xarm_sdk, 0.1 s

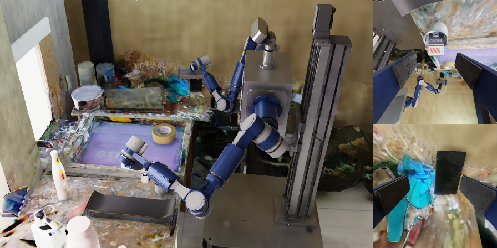R 391 -643 224, 16 -76 -63, -98 -19 -1, 86. L 408 283 291, -17 -68 -72, 98 -18 -6, 68. Camera 110 1492 1367, 12 -82 -56, -99 -14 0
right.set_servo_cartesian([390.9, -643.5, 224.5, -178.7, -50.6, -80.0])
right.set_gripper_position(846)
left.set_servo_cartesian([407.6, 282.9, 291.0, -175.0, 43.9, 83.3])
left.set_gripper_position(674)

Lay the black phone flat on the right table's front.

right.set_servo_cartesian([371.5, -660.1, 225.3, -180.8, -52.4, -80.9])
left.set_servo_cartesian([405.6, 282.6, 288.9, -174.7, 43.6, 83.7])
